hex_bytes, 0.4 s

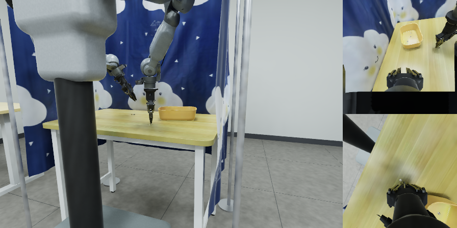R -117 252 1110, 0 100 0, -16 1 99, 7. L -250 151 1365, 52 85 7, -16 18 -97, 26. Camera 265, 0 18 98, 100 1 0

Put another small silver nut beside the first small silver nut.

7D681E763800800800C2F800800800800800800B39
